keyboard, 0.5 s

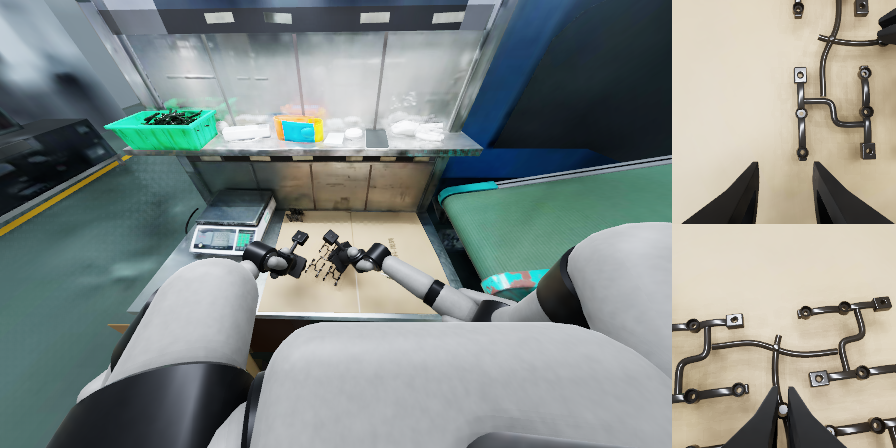R -27 613 423, -61 69 40, 56 1 83, 5. L -135 589 374, 23 87 43, 89 0 -46, 30. Base. Camera 661, -1 71 71, 100 1 0

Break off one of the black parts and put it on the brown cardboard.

R> a2 r5 w15 e2 x5 L> d3 f1
